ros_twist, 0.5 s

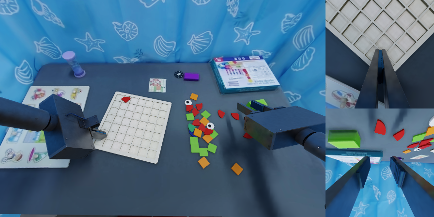R 434 -217 80, 78 17 -60, -21 98 0, 37. L 355 237 19, 18 -29 -94, -87 -50 -1, 0. Camera 199 48 468, 50 -1 -87, 1 -100 1

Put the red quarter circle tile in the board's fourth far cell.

right_twist: {linear: {x: 0.001, y: -0.001, z: -0.003}, angular: {x: -0.14, y: -0.02, z: 0.10}}
right_gripper: {position: 0.036}
left_twist: {linear: {x: 0.000, y: 0.000, z: 0.000}, angular: {x: 0.00, y: 0.00, z: 0.00}}
left_gripper: {position: 0.000}
